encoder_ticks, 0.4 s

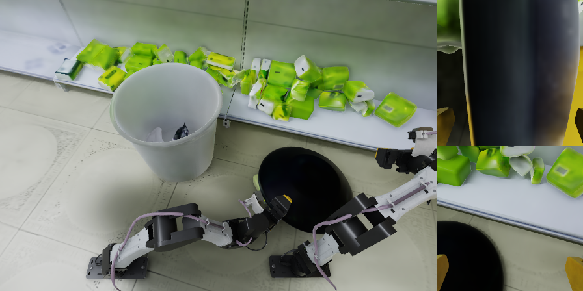R joints -64 91 95 -59 -49 -48, 275 -591 309, 84 0 -54, 0 -100 -1, 94. L joints -79 137 77 48 -28 -94, 193 -269 76, 62 -76 -18, 8 -17 98, 93. Camera -160 -41 981, 57 0 -82, -1 -100 -1
1315,3089,3128,1373,1488,1501,94,1151,3608,2929,2589,1734,984,93

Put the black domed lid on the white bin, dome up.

1315,3089,3128,1373,1488,1501,94,1161,3611,2955,2601,1752,1005,31
